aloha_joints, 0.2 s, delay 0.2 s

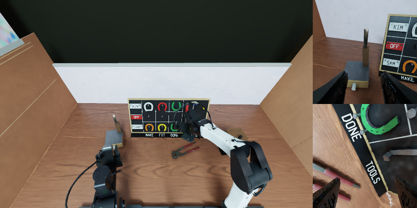R joints 22 104 75 -35 4 -48, 409 -112 114, 43 7 -90, 84 -39 37, 71. L joints 11 14 16 -11 -1 0, 237 306 241, 96 23 -15, 24 -97 -1, 41. Camera -44 65 849, 69 3 -72, 2 -100 -2
[0.199, 0.247, 0.275, -0.197, -0.016, -0.007, 0.43, 0.381, 1.820, 1.305, -0.610, 0.072, -0.845, 0.75]

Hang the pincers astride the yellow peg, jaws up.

[0.199, 0.247, 0.275, -0.197, -0.016, -0.007, 0.45, 0.437, 1.914, 1.436, -0.955, -0.030, -1.333, 0.79]
